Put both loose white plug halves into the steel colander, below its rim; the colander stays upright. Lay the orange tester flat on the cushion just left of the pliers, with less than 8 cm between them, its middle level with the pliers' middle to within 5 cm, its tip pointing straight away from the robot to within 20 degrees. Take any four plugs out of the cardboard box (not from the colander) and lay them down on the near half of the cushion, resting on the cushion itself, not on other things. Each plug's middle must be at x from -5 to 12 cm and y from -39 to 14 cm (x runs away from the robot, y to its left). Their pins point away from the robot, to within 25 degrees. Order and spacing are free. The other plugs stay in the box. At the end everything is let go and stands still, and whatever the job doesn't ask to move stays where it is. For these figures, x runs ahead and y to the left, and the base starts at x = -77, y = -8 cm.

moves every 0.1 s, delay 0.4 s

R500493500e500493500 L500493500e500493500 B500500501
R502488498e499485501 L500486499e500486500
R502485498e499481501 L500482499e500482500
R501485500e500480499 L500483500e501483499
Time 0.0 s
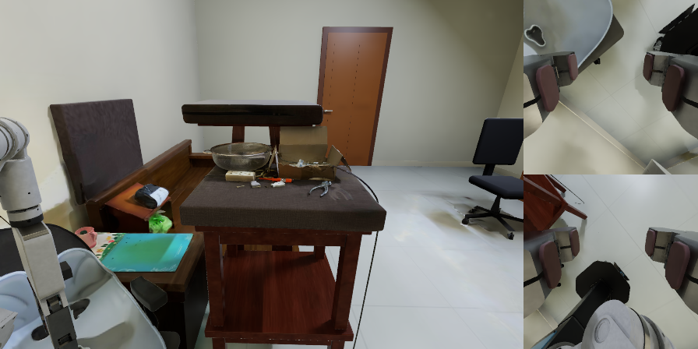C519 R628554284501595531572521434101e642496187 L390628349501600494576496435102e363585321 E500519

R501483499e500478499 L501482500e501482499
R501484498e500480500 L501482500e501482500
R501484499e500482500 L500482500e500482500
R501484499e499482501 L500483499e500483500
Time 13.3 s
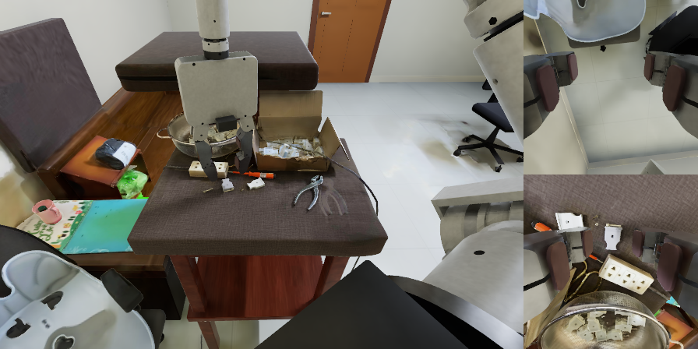C540 R478606379499600501407499464065e542485327 L345625267504600496599495488102e338584229 E465540

hold
hold
R500500500500500500505
hold
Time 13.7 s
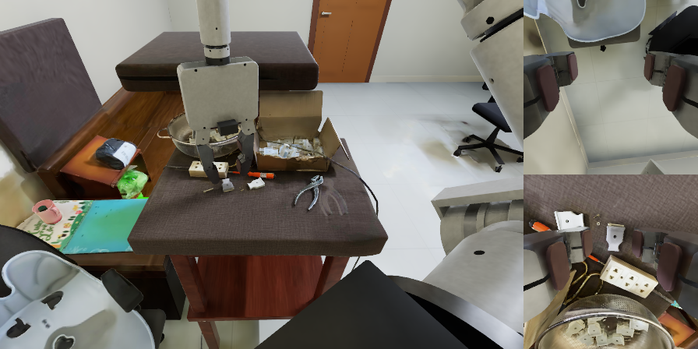C540 R478607379498600500407499464065e543486330 L345625268504600496599495488102e338584229 E465540

hold
hold
hold
hold
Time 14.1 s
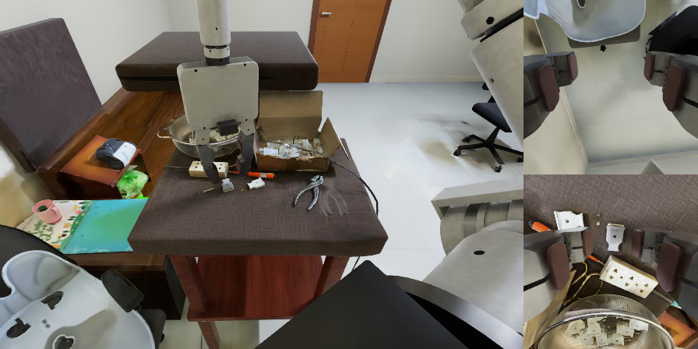C540 R478607379498600500407499464062e543486330 L345625268504600496599495488102e338584229 E465540

hold
hold
hold
hold
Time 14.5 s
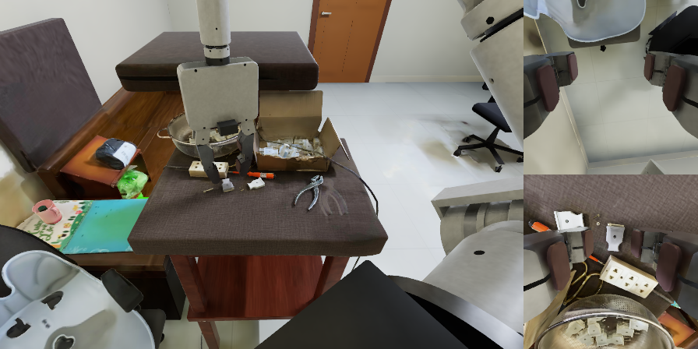C540 R478607379498600500407499464062e543486330 L345625268504600496599495488102e338584229 E465540

hold
hold
hold
hold
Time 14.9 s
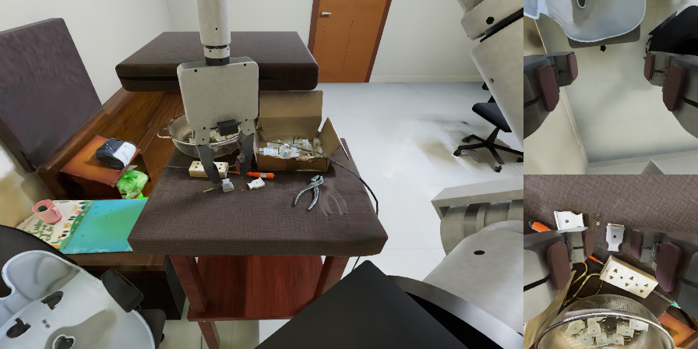C540 R478607379498600500407499464064e543486330 L345625268504600496599495488102e338584229 E465540

R500499500500500500505
hold
hold
R500508496500501499500
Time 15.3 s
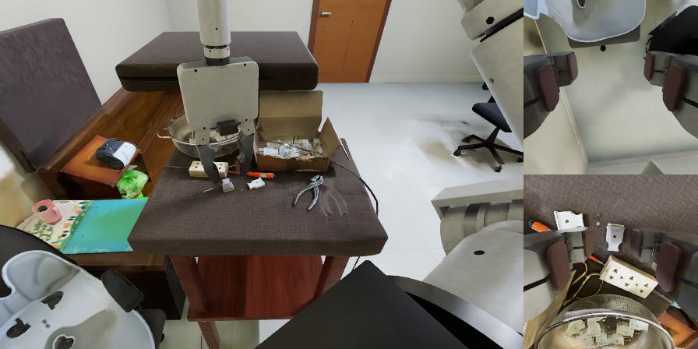C540 R478607379498600500407499464067e543486330 L345625268504600496599495488102e338584229 E465540

R501516492500501498500
R502516494
R501514498e507503516
R500510500e510503520
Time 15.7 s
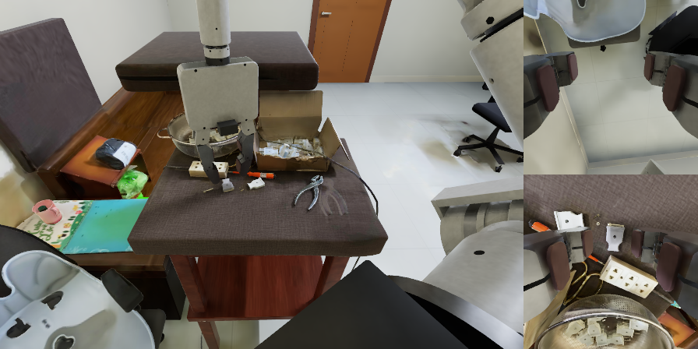C540 R478608378498600500407498464067e543486330 L345625268504600496599495488102e338584229 E465540

R499508498
R500504499
hold
hold
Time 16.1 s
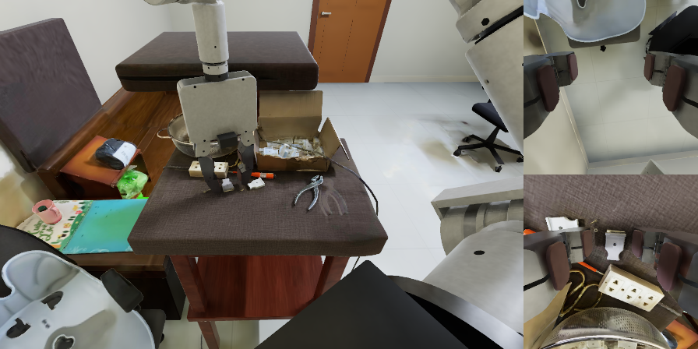C540 R478614377500600500406500465065e543487332 L345625268504600496599495488102e338584229 E465540

hold
hold
hold
hold
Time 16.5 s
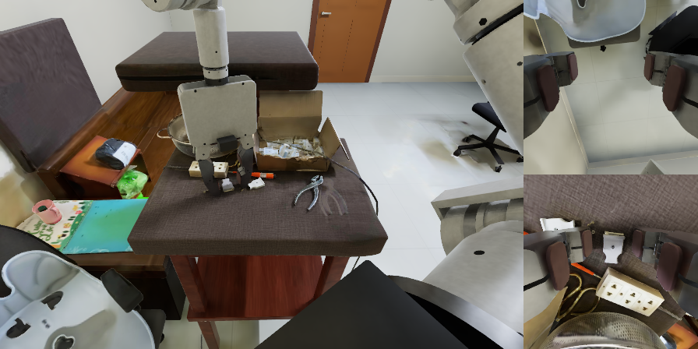C540 R478615377500600500407500464064e544487334 L345625268504600496599495488102e338584229 E465540

hold
hold
hold
hold
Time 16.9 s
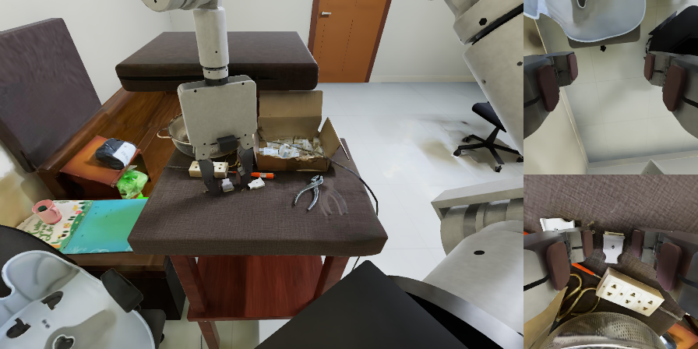C540 R478615377500600500407500464063e544487334 L345625268504600496599495488102e338584229 E465540

hold
hold
hold
hold
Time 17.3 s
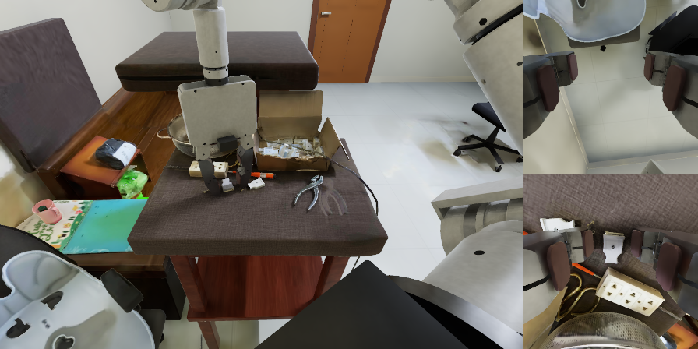C540 R478615377500600500407500464063e544487334 L345625268504600496599495488102e338584229 E465540

hold
hold
hold
hold
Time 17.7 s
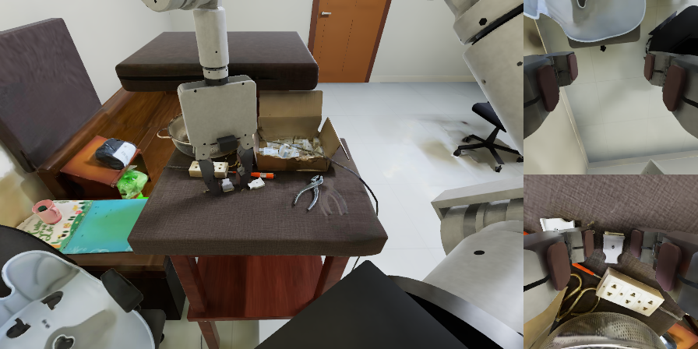C540 R478615377500600500407500464065e544487334 L345625268504600496599495488102e338584229 E465540

hold
hold
hold
hold
